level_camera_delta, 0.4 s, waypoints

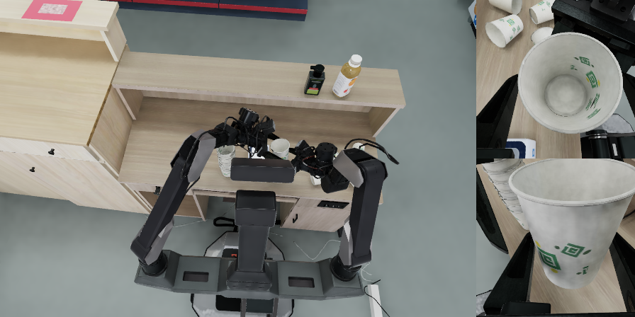R 177 946 503, -80 31 52, 57 9 82, 58. L 166 914 511, 91 37 -16, -9 -22 -97, 87. Camera 1158, 1 89 46, 100 -1 0

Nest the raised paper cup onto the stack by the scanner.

R500500500500500500489 L501499502500500499471
